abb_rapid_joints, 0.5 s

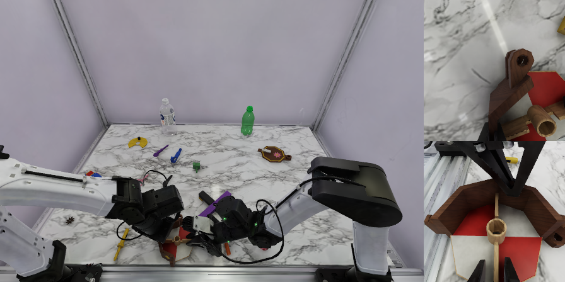R joints 71 115 44 39 -17 -10, 104 59 30, -1 86 -51, 100 1 1, 14. L joints -70 87 49 -41 -10 -46, 126 147 47, 24 -10 -97, -39 -92 0, 7. Camera -174 1 659, 77 -1 -64, 0 -100 1
T_ROB_R: MoveAbsJ [71.4,114.6,43.9,38.8,-16.6,-10.0], vmax, fine, tool0;
T_ROB_R: g_MoveTo 14.2;
T_ROB_L: MoveAbsJ [-69.8,87.0,48.6,-41.1,-10.0,-45.9], vmax, fine, tool0;
T_ROB_L: g_MoveTo 6.8;

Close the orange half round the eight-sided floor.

T_ROB_R: MoveAbsJ [71.4,114.3,42.9,39.1,-16.2,-9.6], vmax, fine, tool0;
T_ROB_R: g_MoveTo 13.9;
T_ROB_L: g_MoveTo 0.0;
